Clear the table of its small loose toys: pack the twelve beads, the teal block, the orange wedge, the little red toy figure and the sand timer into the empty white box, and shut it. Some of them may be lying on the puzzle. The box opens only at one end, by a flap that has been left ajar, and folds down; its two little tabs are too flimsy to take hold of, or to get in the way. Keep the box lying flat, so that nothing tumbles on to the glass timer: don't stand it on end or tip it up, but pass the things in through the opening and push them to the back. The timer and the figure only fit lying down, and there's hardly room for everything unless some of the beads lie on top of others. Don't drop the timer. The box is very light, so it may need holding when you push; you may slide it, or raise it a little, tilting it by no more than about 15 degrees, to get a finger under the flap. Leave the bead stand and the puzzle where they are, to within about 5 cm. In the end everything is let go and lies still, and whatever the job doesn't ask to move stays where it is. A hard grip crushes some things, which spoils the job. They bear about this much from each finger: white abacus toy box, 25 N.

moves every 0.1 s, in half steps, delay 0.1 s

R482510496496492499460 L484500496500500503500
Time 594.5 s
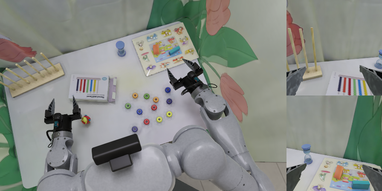C576 R538747348449525582585498553079e593712223 L422748310486527595599497516079e433720170

R460518491492484497460 L466500491497500506500
R425534484486472491460 L432500483496500504500
R397546478482460487460 L407498477
R381550477483454483468 L387498471497500503500
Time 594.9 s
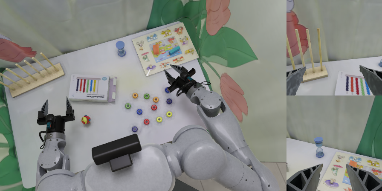C576 R524755344436536568573501568014e596713233 L411747307486528595599498515079e429717169

R380550478486452480487 L380498470494502503500
R378550477487452479500 L381498471494500503500
R380548481490452476500 L388498473
R380544484493452476500 L419500479
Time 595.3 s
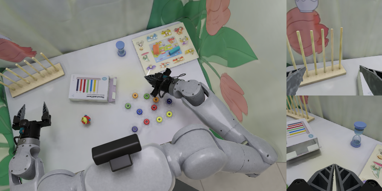C576 R502766338426552542550501587000e598716252 L391746303488530595599499513079e424714168

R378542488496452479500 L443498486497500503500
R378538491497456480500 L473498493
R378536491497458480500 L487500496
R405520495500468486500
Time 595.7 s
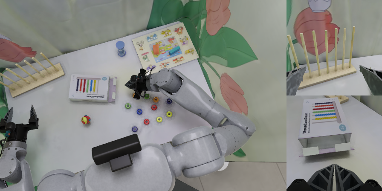C576 R477780332428569509514501599000e585725275 L382746300488531594599500513079e421712169

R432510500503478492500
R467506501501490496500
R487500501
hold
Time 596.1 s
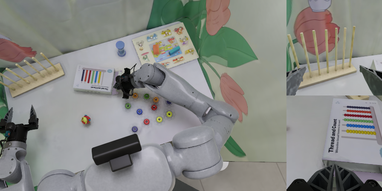C576 R468781332431572504505500600000e576727284 L382746300487531594599500513079e421712169

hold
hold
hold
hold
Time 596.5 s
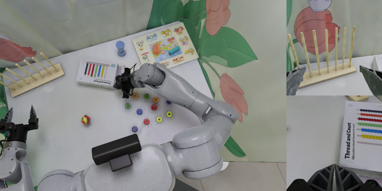C576 R468781332431572504505500600000e576727284 L382746300487531594599500513079e421712169

R507500516500502500500
R514502531500506500500
R525502559500512497500
R535504578500514497500
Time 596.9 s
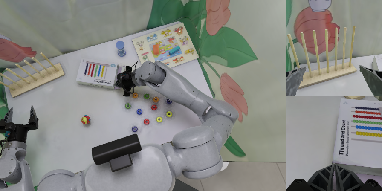C576 R471782337432573506509500600000e576727285 L381746300487531594599500513079e421712169

R531500571501512499500
R522500551501510499500
R510498524
R503498508
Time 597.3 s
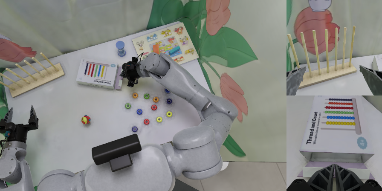C576 R476783348433574511516500599000e575726287 L381746300487531594599500513079e421712169

hold
hold
R499512501500500497500
R499526501499500493500
R507534499499500493500
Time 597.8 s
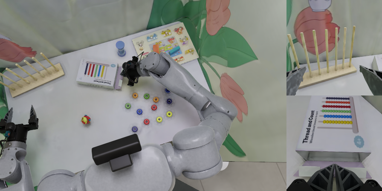C576 R476784348434574511516500599000e574726287 L381746300487531594599500513079e421712169

R517536497
R525540494
R531546492
R524542493499500501500
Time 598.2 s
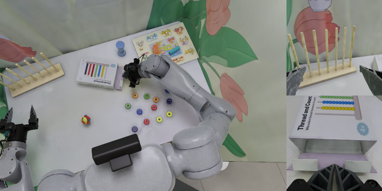C576 R479792348435575511516499599000e574727287 L381746300487531594599500513079e421712169

R517534494499500504500
R510520496
R504508496
R500502497
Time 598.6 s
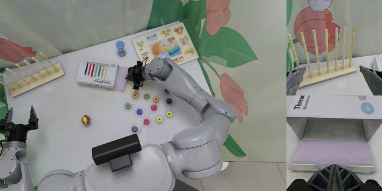C576 R482796348434574510515500599000e575727285 L381746300487531594599500513079e421712169

hold
R503482497500496497500
R506462497500492494500
R508430509501478484500
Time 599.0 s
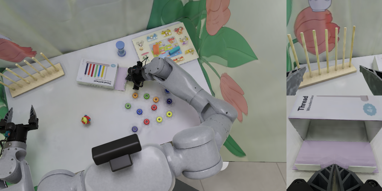C576 R482793347435575508513501599000e574725289 L381746300487531594599500513079e421712169

R510412516501464473500
R498422538506456469540
R489446548509454466540
R483460548513454465540
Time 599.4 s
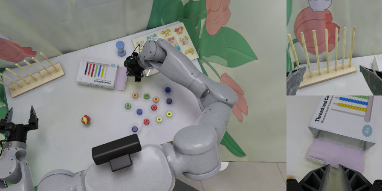C576 R484781349451587492487502599021e571717300 L381746300487531594599500513079e421712169

R479458547514452466534
R479460544516452468520
R479460544518452468508
R479462541521452470500e425430544
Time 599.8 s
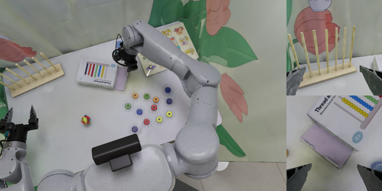C576 R482775357479597488453501588064e555706314 L381746300487531594599500513079e421712169

R480464540524452470500e433430535
R489464545528452472500
R484466544528452475500
R486480540528456477500
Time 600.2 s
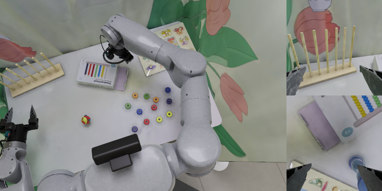C576 R479769365501600502425500566064e542695321 L381746300487531594599500513079e421712169

R487490538528460480500e472462508
R490504538527462485500e482468507
R493506544528464486500
R494514542525466489500
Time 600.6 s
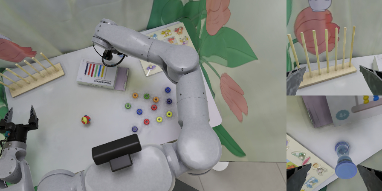C576 R477768375511596527408499539064e536689322 L381746300487531594599500513079e421712169

R491520540527466490500
R496518533521472493500
R499516518514480494500
R501508510508490497500
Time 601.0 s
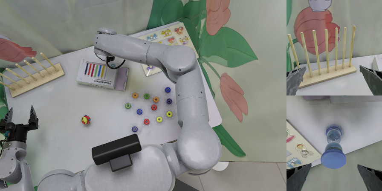C576 R475771382508589544402499519064e536689322 L381746300487531594599500513079e421712169

R503506500
hold
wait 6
R503516506
R506530511
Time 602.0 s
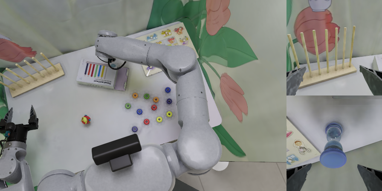C576 R475772383507589545402499518064e536690322 L381746300487531594599500513079e421712169

R507536513
R504534513
R501522507499500499492
R500510503499500499492
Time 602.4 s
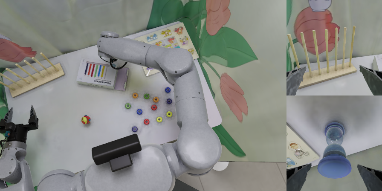C576 R477779385508589545402500518062e534693321 L381746300487531594599500513079e421712169

R496504501500500500460
R497504500500500500460
R500502500500500500460
R500502500500500500460
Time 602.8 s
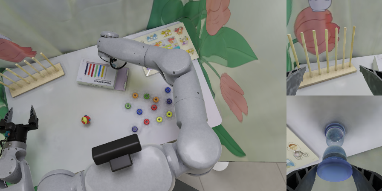C576 R476779386508589545402500518043e533693321 L381746300487531594599500513079e421712169

R500502500500500500460
R499502499499500499460
R504484496497502500490
R509464494
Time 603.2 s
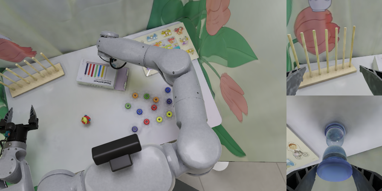C576 R477779385509589544402501518043e534692321 L381746300487531594599500513079e421712169

R523438489487512504490
R534422483476522507490
R541442482470532513490
R545472478466540514490
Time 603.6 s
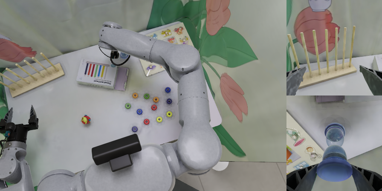C576 R482768379509596527405500532043e540689322 L381746300487531594599500513079e421712169

R550488473465542515490
R548492472466544520490
R550494470466544523490
R551496469467542524490e564496493
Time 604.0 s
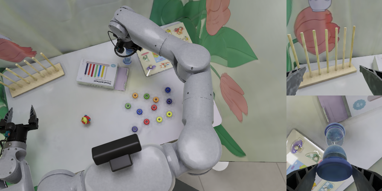C576 R491767372499600499419500559043e548689322 L381746300487531594599500513079e421712169

R544504465470542527490e572498487
R541508468474542528490
R531520458474542531490
R527528451476542532490
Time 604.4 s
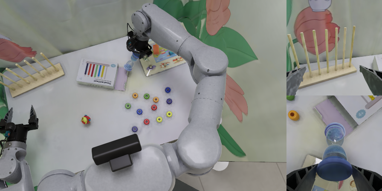C576 R497769364474595482441499581043e563691317 L381746300487531594599500513079e421712169

R523534446479540535490
R524534448480540537490
R526536446483542537490
R524536445486542537490
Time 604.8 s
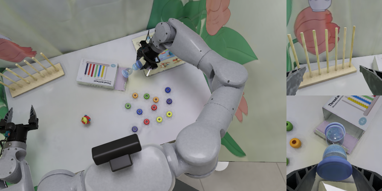C576 R499775354443580483469498595043e579697307 L381746300487531594599500513079e421712169

R520538446489536534490
R516538453491532531490
R502534462493528527490
R494534469494526523490
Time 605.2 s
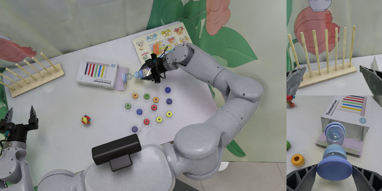C576 R501782345423564495494500600043e590701296 L381746300487531594599500513079e421712169

R486528477499520518490
R489524480499516516490
R492510489499508510490
R496502496
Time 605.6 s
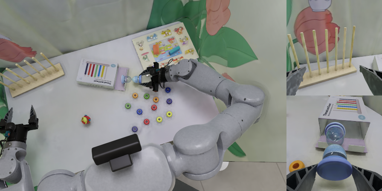C576 R499787341417555504506501600043e592704292 L381746300487531594599500513079e421712169

R496494504
R496494504
R497494506
R497494506
R497496503
R497496503
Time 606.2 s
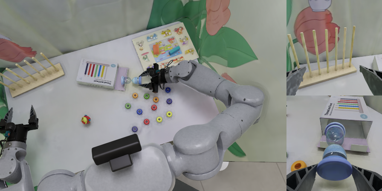C576 R498787341416555504505501600043e592704292 L381746300487531594599500513079e421712169

hold
hold
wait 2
R487508501500500497490
R476516501501500496490
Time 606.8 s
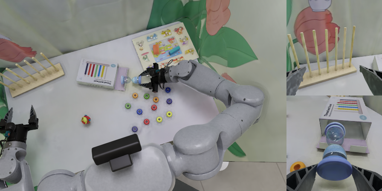C576 R498787342417555504506501600043e591705292 L381746300487531594599500513079e421712169

R463518500501500496490
R460520500
R455512500500500497490
R453508501
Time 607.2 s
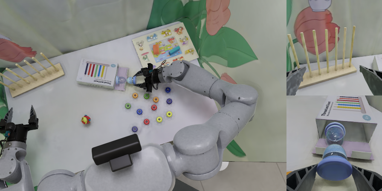C576 R490790343418557505507500600043e587708295 L381746300487531594599500513079e421712169

R446500500
R443500500500498497490
R446504500499498501490
R445506501500498508490
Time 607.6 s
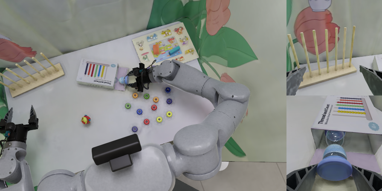C576 R479790343418557505506500600043e581712297 L381746300487531594599500513079e421712169

R448512501501500510490
R448514498501500510490
R453516496500500508490e462534496
R458516497499500507490e463532494
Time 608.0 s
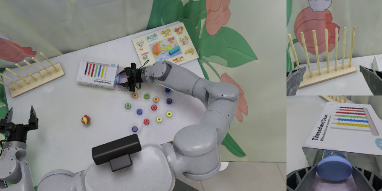C576 R469792344415552506506499600043e574717298 L381746300487531594599500513079e421712169

R466512497497500508490
R475512497500500508490
R486512497499500504514
R493510496499500501510
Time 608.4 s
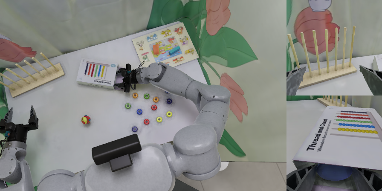C576 R463794344412547505506500600043e570721298 L381746300487531594599500513079e421712169

R499504499500500500507
R501504499
R501504499
R501504499
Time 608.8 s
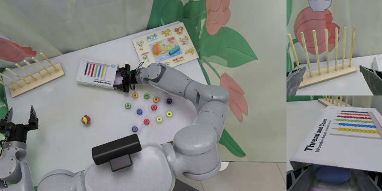C576 R463794344412547505506500600051e569721298 L381746300487531594599500513079e421712169

R501504499
R501504499
R501504499
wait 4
R518500499
R537498497
R564486493500498497500
R578474493499496493500
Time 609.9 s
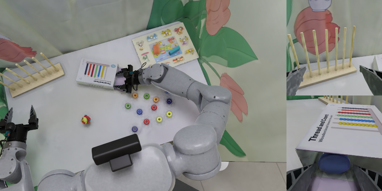C576 R469793343412547504505500600051e573719297 L381746300487531594599500513079e421712169

R561458482501482482500
R535444470503468472500
R492440466506458472514
R468454465509452472514
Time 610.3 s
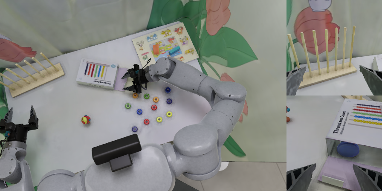C576 R478786336424563487485501599057e578711300 L381746300487531594599500513079e421712169

R452460460510450476508
R448458459513450476500e439488546
R451460459516450476500e433486544
R446458455516450479500
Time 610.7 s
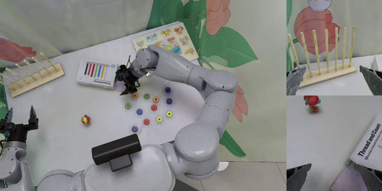C576 R471780327447579469451501587065e568706309 L381746300487531594599500513079e421712169

R451462456518450479500
R449462457520448480500
R451462456524448482500
R451462456526450483500
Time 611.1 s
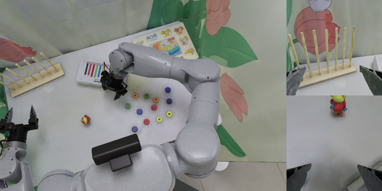C576 R463775319470589466426501567065e554702316 L381746300487531594599500513079e421712169

R453468453525450486500
R453472456527448487500
R458482455528448489500
R458488457528450492500
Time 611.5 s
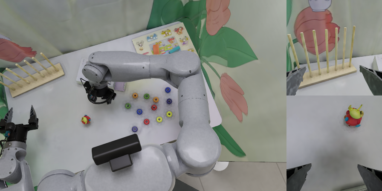C576 R455770311491597477407500537065e537695320 L381746300487531594599500513079e421712169

R462500456528452494500e421450500
R465506459528454497500e424450494
R470510465528454497500
R466516463528454500500
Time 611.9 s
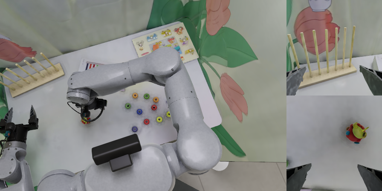C576 R448771303499600496400499505065e522687320 L381746300487531594599500513079e421712169

R468518459527454501500
R469518457528454503500e438472477
R469518460525456506500e443472477
R472516463527458507500
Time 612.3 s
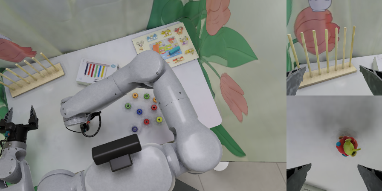C576 R441775296495599515404499473065e510684316 L381746300487531594599500513079e421712169

R480512472520468506500
R487510476511476503500
R494504491506488503500
R501500496
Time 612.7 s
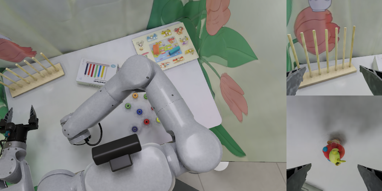C576 R437778291486596525411499454065e504682313 L381746300487531594599500513079e421712169

hold
hold
hold
R500518506
R500536508
